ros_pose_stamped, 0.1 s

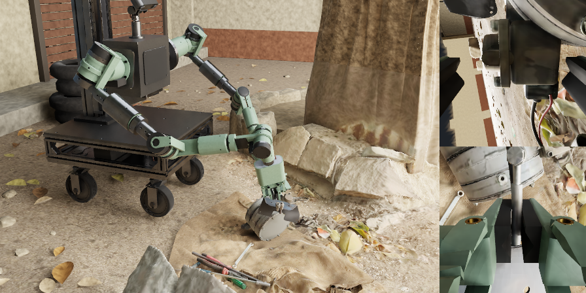R 632 -239 228, 6 43 -90, 88 40 25, 7. L 646 -79 161, 64 -70 -32, -17 27 -95, 74. Camera 941 -1674 962, -32 88 -34, 94 34 0
right_pose: {position: {x: 0.6321, y: -0.2394, z: 0.2283}, orientation: {x: -0.507, y: -0.833, z: -0.202, w: 0.089}}
right_gripper: {position: 0.0066}
left_pose: {position: {x: 0.6458, y: -0.0788, z: 0.1608}, orientation: {x: -0.272, y: 0.764, z: -0.537, w: 0.231}}
left_gripper: {position: 0.0742}

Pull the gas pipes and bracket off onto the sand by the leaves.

right_pose: {position: {x: 0.6043, y: -0.2276, z: 0.2658}, orientation: {x: -0.521, y: -0.824, z: -0.195, w: 0.110}}
right_gripper: {position: 0.0000}
left_pose: {position: {x: 0.6169, y: -0.0405, z: 0.1782}, orientation: {x: -0.280, y: 0.762, z: -0.538, w: 0.226}}
left_gripper: {position: 0.0750}
